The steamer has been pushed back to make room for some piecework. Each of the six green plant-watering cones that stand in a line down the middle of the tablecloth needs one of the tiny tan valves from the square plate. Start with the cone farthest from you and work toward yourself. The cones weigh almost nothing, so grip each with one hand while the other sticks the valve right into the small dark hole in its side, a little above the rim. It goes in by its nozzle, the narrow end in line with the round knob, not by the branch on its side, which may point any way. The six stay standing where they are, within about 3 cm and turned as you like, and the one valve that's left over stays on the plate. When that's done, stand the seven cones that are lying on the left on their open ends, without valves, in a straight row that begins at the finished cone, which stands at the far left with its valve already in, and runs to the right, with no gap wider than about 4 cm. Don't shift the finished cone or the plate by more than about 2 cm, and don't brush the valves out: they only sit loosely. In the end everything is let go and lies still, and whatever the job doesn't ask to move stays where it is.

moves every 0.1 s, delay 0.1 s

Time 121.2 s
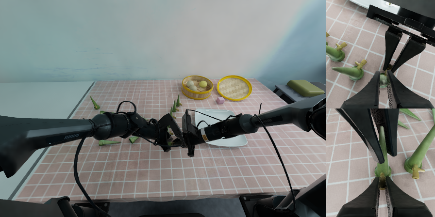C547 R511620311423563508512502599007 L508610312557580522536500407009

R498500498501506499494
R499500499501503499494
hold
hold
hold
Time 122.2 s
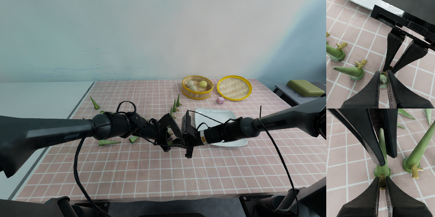C547 R511620311424564514519501598007 L508610312556580522536500407009

hold
R500500499500500500517
R500500499500500500517
R500500499500500500512
R502500500
R504498500 L501500499500500500521
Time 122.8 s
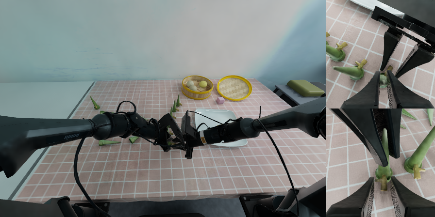C547 R510620310424564513518501598023 L508610312556580522536500407009

R505497500 L501500499500500500521
R507494499 L501500500500500500515
R510493499 L502495502
R521490500499504500500 L489488499504500499500
R530487501499508501500 L476481496506499499500
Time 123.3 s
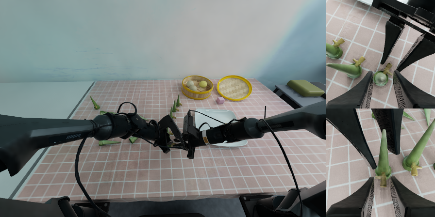C547 R513618310425564515519500598023 L507612311556581520536499407029

R536485502499511501500 L466477493507499499500
R537485505499512501500 L464473497509499500500
R537486508499513501500 L465470501511500500500
R537488509499513502500 L466468503512499500500
R536489509499514502500 L466468504513498501500
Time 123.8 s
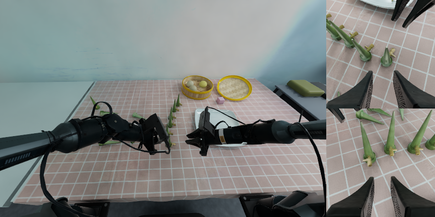C547 R528612313428563528536500593023 L495602309556578529536509407029

R535489509499514502500 L466467504514498502500
R534488509500513502500 L466468504514497502500
R534488509500513502500 L464470506513496504500
R533488509500513502500 L462472508512495505500
R533488508501513502500 L462473509512494506500
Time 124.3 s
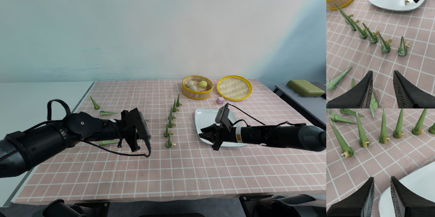C547 R543607318435562543555500583023 L481590311552573544538527411029

R532489508500513501500 L461475513511494508500
R532490508500513501500 L460476517509494510500
R531490508499513502500 L460477519508493511500
R521494504499508501500 L460481521505494512500
R509497501499503501500 L459485522503494513500
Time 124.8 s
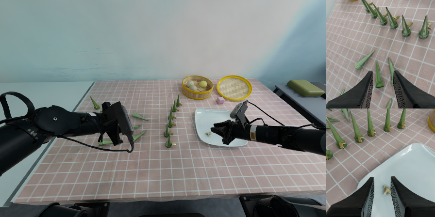C547 R557603322444561556571499571023 L465583316538574555539541417029

R501498500 L459488524501494513500
R499498500 L459495525497495513500
R499497500 L460498527495495513500
R499497500 L461500527494496513500
R499498500 L462503527493497513500
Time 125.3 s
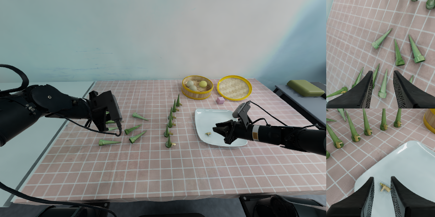C547 R558603322445562556572500570023 L449582325520582554535545418029

R500498501 L463506528492498513500
R500498502 L464508528492498512500
R500498502 L466512529491499511500
L468515529491499510500
L470517529491500510500
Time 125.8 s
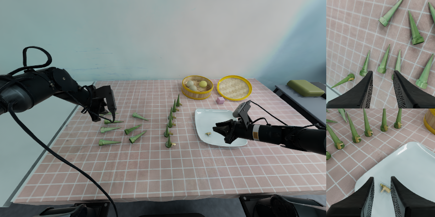C547 R558603322445561556571500570023 L436587336505591542529539412029

L472519529491500509500
L474521529491500509500
L475522528491500508500
L475523528492501508500
L475523528493501508500
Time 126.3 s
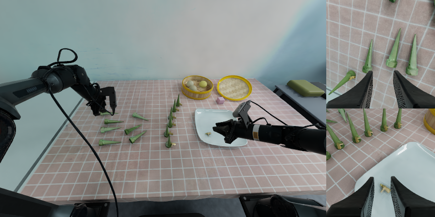C547 R558603322445561556571500570023 L426598347494596527522527406029

L475522529494501509500
L476521526494502509500
L479518522495502508500
L482514518496501507500
L485510515497501506500
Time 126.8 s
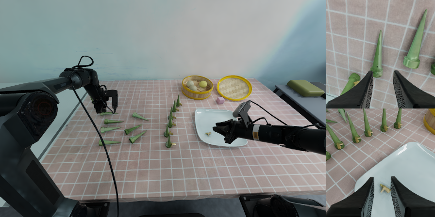C547 R558603322445561556571500570023 L418610358484597517516520403029

L488506512498501504500
L491505509498501505500
L493505506497502505500
L494505505497503505500
L497504504497503505500
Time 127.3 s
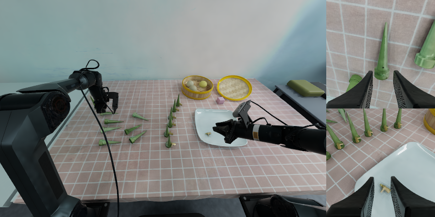C547 R558603322445561556571500570023 L414615361478597512513515402029

L498503504497503505500
L498503504497503505500
L498502504498503504500
L498499504500502503500
L499497504
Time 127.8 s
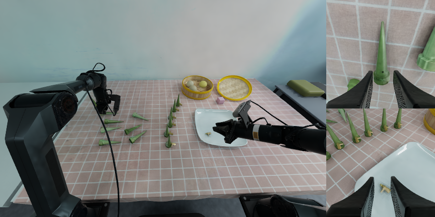C547 R558603322445561556571500570023 L414618361473596507508510401029

L499496504
L499496504
L500496504
L500496503
L499496503
L499497503
L500497502
L500498501
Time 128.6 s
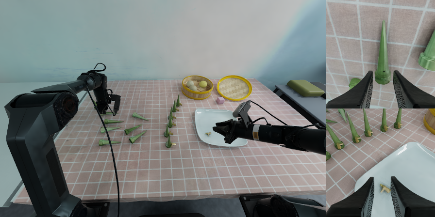C547 R558603322445561556571500570023 L414618361472596508507510401029

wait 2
L501506501498499500500
L501514502496498499500
L502519502495497499500
L502522499493497499500
L503518497495498499500
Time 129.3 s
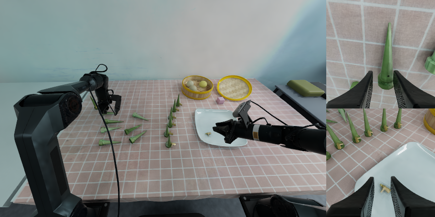C547 R558603322445561556571500570023 L414621363472596506509508401029

L502514497497499499500
L502510497
L502509498
L502508497
L502507497
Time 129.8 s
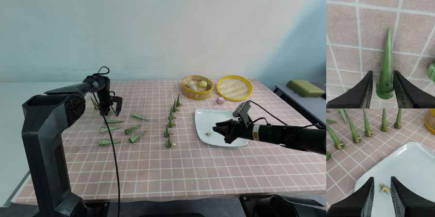C547 R558603322445561556571500570023 L414624363472596503510506401029

L502506497498499499471
L502507497498499500471
L502506497498500500483
L502506498499500499483
L502505498499500499483
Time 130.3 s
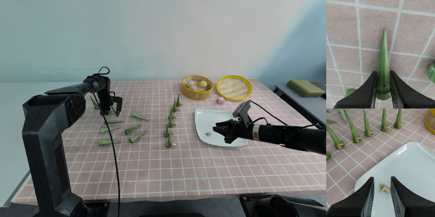C547 R558603322445561556571500570023 L414624363472596503511506401017

L501505498
L501505497
L500492498506497500490
L500479500514494499490
L499476502519491498490
L497473506523490498490
L494474511526488497490
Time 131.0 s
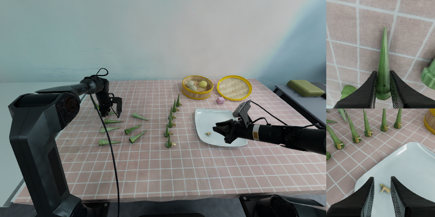C547 R558603322445561556571500570023 L415623361473596511517516403017

L491477512526488496490
L490479511526487495490
L489480511525487494490
L489480511525487492490
L489480512525488491490
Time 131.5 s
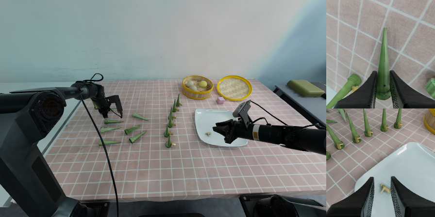C547 R558603322445561556571500570023 L414620364476591535535541416017

L489479512525488490490
L490479512525488489490
L491479511524488488490
L491478511524488488490
L491478511523488486490
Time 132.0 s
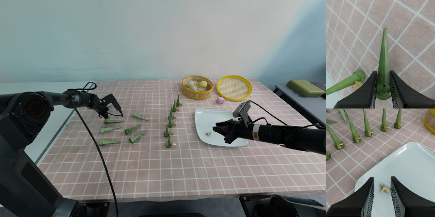C547 R558603322445561556571500570023 L412619366481581555553555436017

L491478511523488485490
L490477511522489484490
L491477510521491484490
L492477510520493485490
L493478509520493485490
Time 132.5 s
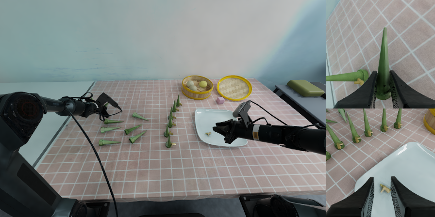C547 R558603322445561556571500570023 L410617368487569571573555460017

L493479509519493485490
L492481508519492483490
L491483508518492483490
L491484507518493482490
L491484507517493482490
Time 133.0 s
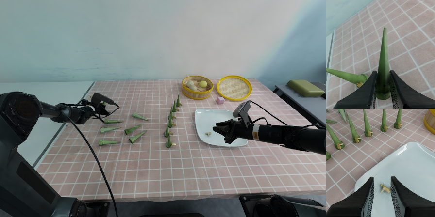C547 R558603322445561556571500570023 L410614370494555583587544477017

L491484507517494482490
L492485508516495482490
L492485508516496482490
L493487509516497481490
L494490510516498481490
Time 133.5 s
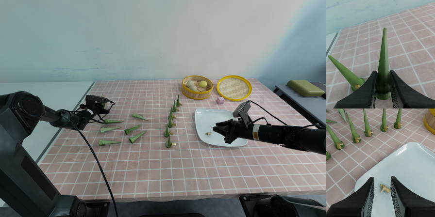C547 R558603322445561556571500570023 L408613373499540592597523491017

L496492511513499485490
L496491511511500490490
L495488512510500493490
L494488512510500494490
L494488511509500495490
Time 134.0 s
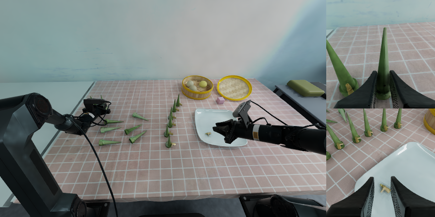C547 R558603322445561556571500570023 L408616375504530595600504494017

L494488510508500495490
L494486508507500497490
L494484507506500499490
L494484505505500501490
L494485505505500501490
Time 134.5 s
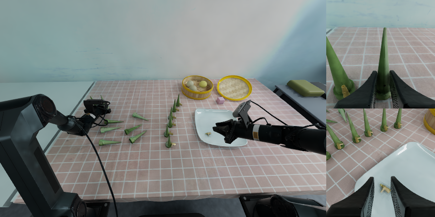C547 R558603322445561556571500570023 L408617377506526596600499494017

L494485505505500501490
L494484505505500501490
L495487503504500501490
L497490502
L499493501
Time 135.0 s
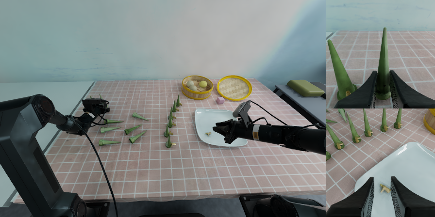C547 R558603322445561556571500570023 L407616378506523597600499494017

L500494501
L500496501
L500497501
hold
hold
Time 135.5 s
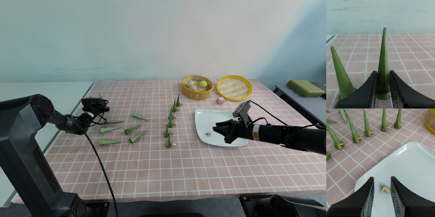C547 R558603322445561556571500570023 L407614378506522597600500494017

hold
hold
L499502499498494500490
L498504499496489500490
L498507498494484500490
L499511497492482500490
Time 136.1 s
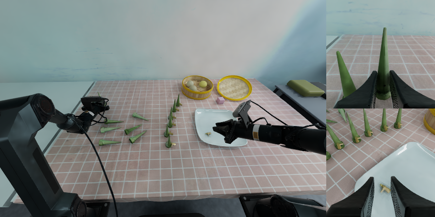C547 R558603322445561556571500570023 L406612379499522598600499501017

L498512496492483499490
L497512495493485499490
L498511494495490499490
L499511494495493500490
L501510495496497500490
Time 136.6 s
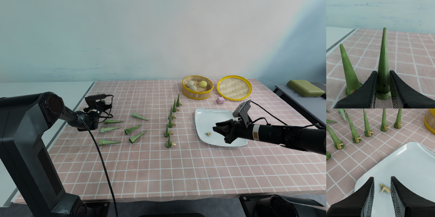C547 R558603322445561556571500570023 L405614379481527594598500520017

L502510496496498500490
L502509496497499500490
L502508496
L502508496497500500514
L502508496497500500514
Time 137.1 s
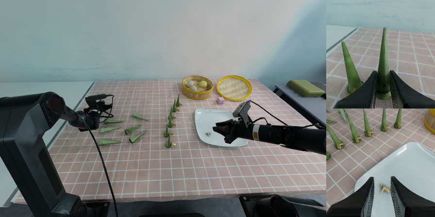C547 R558603322445561556571500570023 L404615379479528594597500522018

L502507497497500500510
L502506498
L501503499
L500502499
hold
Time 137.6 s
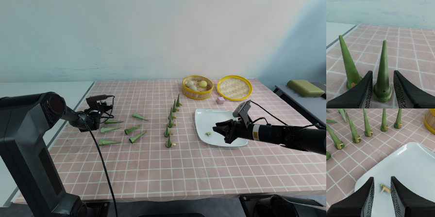C547 R558603322445561556571500570023 L405616378479530593598501522029

hold
L503496486494501503500
L506492472488503507500
L505492475490503506500
L510491482490506508500
L515490487489509510500
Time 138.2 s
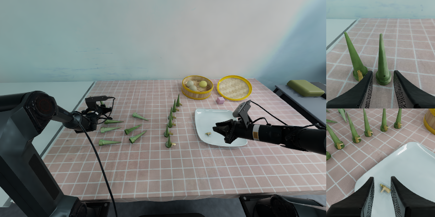C547 R558603322445561556571500570023 L406615371479539590598508520029

L522490490487512513500
L526490493487515514500
L527492494487516514500
L527492495487516514500
L526491497488516514500
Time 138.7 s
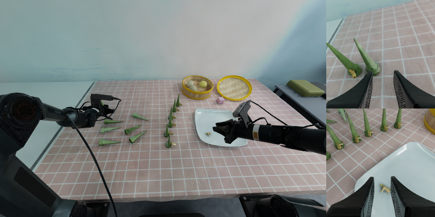C547 R558603322445561556571500570023 L415612366486552584597525500029

L525490499489516514500
L524490499490516514500
L523491499490516515500
L523492499490516515500
L522492499490516514500
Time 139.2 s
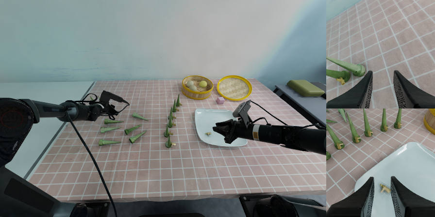C547 R558603322445561556571500570023 L425610364493565576588540474029

L523493498490517514500
L523493498490517515500
L522494498490517515500
L521494499490518514500
L521495498490517514500
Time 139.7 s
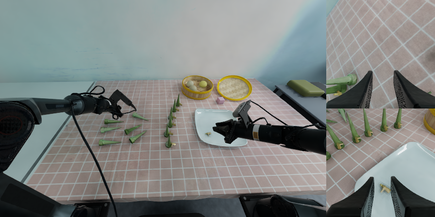C547 R558603322445561556571500570023 L435610362496575566569549447029

L522495498490517513500
L522496498489515512500
L520498498489517514500
L519501497489517514500
L519503497489517514500
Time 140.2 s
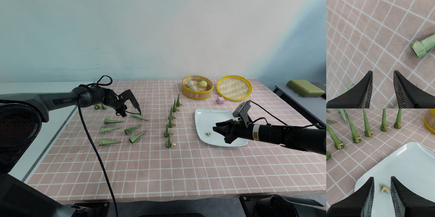C547 R558603322445561556571500570023 L445609360497584554546549426029

L519503497489517515500
L519502497489517515500
L518503497488517515500
L518503497488517515500
L517504497488516515500
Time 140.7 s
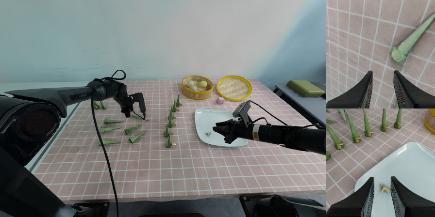C547 R558603322445561556571500570023 L454610358493591541517542411029

L517504497488516515500
L516504497488516515500
L515505497488516514500
L509503498492511510500
L506504499492510510500
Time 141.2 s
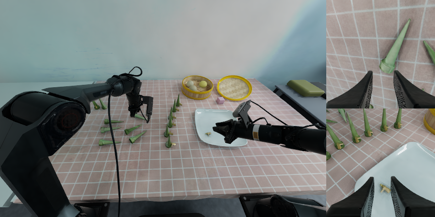C547 R558603322445561556571500570023 L462612356484595528490527404029

L504505500492509511500
L504505500492509511500
L501507499492507510500
L499507500493506509500
L497508501493505508500
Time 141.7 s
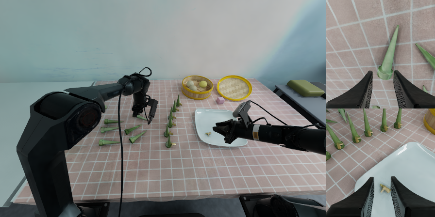C547 R558603322445561556571500570023 L465615355477595520477515404029

L497508501493505508500
L497506501494504507500
L497503501496503506500
L497500502498502504500
L497499502
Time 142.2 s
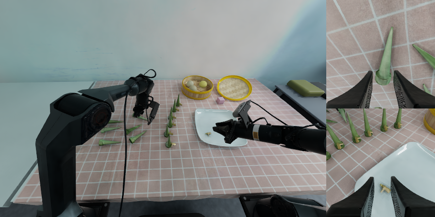C547 R558603322445561556571500570023 L465618355471595513471505404029

L497499502
L497499502
L497499502
L498499501
hold
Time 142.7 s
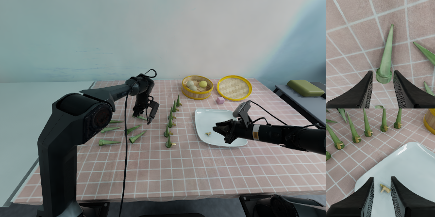C547 R558603322445561556571500570023 L465617356470594513470504405029

hold
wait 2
L501509499498502499500
L501517498495505497500
L501522498494506497500
L501524498493505496500
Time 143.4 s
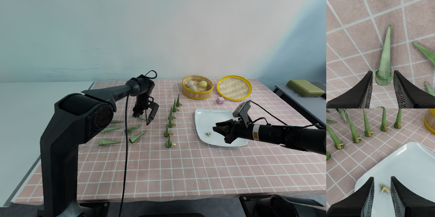C547 R558603322445561556571500570023 L465619355469594512466501406029

L500520498496502496500
L500516498498500497500
L500510499
L500508499
L499506498
